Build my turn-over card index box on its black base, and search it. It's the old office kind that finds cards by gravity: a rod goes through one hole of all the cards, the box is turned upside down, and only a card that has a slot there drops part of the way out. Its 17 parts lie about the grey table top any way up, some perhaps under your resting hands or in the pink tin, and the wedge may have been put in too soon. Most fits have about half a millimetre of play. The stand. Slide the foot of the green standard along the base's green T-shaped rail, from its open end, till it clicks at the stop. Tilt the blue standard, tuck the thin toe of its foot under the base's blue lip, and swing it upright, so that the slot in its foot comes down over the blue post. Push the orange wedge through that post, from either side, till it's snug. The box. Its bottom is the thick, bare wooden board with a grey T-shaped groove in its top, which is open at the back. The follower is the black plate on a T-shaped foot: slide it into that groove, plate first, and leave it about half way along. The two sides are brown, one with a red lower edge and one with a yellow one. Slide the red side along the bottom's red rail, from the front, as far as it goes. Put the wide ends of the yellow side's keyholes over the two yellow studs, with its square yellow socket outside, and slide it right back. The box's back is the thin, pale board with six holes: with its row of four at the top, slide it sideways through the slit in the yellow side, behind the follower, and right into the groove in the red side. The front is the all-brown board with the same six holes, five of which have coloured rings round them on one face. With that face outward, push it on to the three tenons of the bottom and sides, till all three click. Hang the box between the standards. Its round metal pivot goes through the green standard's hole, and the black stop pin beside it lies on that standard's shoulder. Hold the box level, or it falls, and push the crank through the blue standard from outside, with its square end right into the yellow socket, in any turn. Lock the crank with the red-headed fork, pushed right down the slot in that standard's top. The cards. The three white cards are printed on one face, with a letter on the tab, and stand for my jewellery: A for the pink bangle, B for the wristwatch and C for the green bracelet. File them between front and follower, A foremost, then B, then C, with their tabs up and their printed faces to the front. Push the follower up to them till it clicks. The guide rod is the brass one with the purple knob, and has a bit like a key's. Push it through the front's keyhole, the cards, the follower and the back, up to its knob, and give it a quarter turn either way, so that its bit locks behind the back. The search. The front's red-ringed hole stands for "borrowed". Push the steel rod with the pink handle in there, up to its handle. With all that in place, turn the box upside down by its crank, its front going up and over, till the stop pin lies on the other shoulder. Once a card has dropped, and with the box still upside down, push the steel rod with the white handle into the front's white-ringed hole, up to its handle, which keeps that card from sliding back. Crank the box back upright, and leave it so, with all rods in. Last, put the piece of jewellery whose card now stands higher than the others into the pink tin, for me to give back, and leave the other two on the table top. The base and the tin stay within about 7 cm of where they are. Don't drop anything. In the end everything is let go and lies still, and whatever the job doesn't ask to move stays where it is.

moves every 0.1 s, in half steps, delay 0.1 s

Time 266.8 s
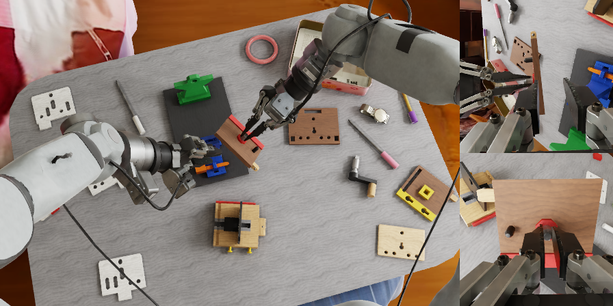C571 R503764349438568461428469562012e605669323 L492752337561574528436567463024e432620269

R497500506e511528498 L514508500e476518500
R497498504 L514514502e467526502
L517510505
L513508504
Re511518496 L509508504
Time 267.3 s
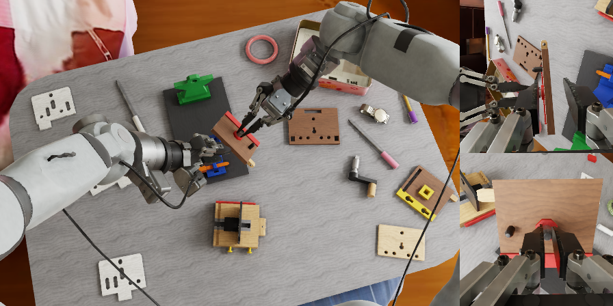C571 R502764351437567461428468562012e604673323 L495754338561574528436567462024e428624270

Re511522496 L508508503e480518500
L508508503e474522499
L509506506
L508502501
L502502500
